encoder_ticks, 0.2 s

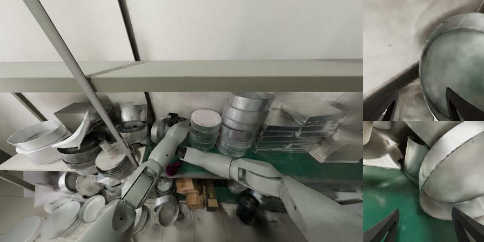R joints -56 -13 90 61 -28 8 -4, 710 217 79, 57 79 -23, 74 -37 55, 69. L joints 45 7 -36 -62 -110 46 68, 848 175 236, 69 63 -36, -54 12 -83, 65. Torso joints -310. Base. Camera 153 62 730, 80 0 -60, -1 -100 -1
1409,1898,3068,2743,1730,2134,2003,69,2564,2133,1633,1338,797,2571,2820,65,-310,0,0,2048

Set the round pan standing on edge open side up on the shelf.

1409,1909,3070,2723,1732,2147,2011,69,2549,2115,1667,1342,766,2559,2807,65,-310,0,0,2048
